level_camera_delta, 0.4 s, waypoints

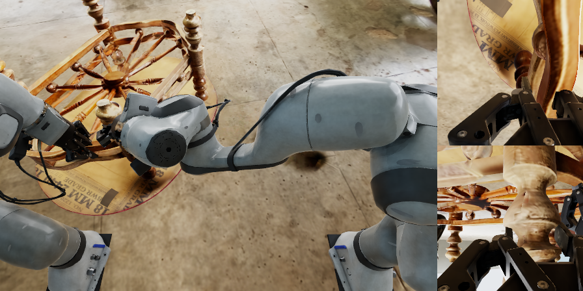R -301 538 404, -62 54 58, -68 0 -73, 51. L -398 643 365, 25 97 6, -19 -1 98, 23. Camera 906, -1 86 51, 100 1 0

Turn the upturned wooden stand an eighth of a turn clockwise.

R476474498503500503459 L479484502503500499477
